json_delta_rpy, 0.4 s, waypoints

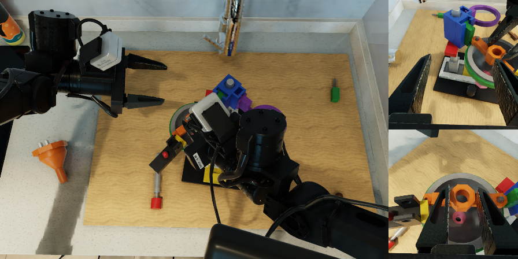R 397 117 193, 55 70 -47, 80 -60 4, 25. L 438 196 222, 30 -92 -24, -95 -31 -1, 60. Camera 194 62 706, 34 10 -93, 27 -96 0

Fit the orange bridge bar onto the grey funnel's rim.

{"right": {"position": {"x": -0.5, "y": -6.1, "z": 0.1}, "rotation": {"roll": -0.5, "pitch": 0.1, "yaw": 5.0}, "grip": 0.13}, "left": {"position": {"x": 0.4, "y": -0.3, "z": -0.3}, "rotation": {"roll": 0.0, "pitch": 0.1, "yaw": 0.0}, "grip": 0.65}}
